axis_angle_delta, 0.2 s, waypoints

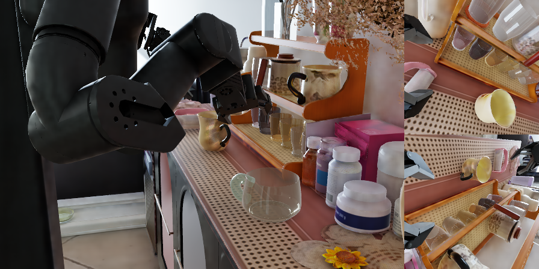R 276 -22 150, 45 69 -57, 90 -34 29, 74. L 260 419 126, 56 -39 -73, -81 -44 -39, 78. Camera 1 -900 363, 19 94 -27, 98 -20 -1

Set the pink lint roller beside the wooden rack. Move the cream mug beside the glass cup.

right position: -1.0 5.3 -1.0; rotation: -0.44 0.12 0.89 10.1; gripper: 6.3
left position: -0.4 3.1 -1.0; rotation: 0.64 0.28 -0.71 11.0; gripper: 6.9
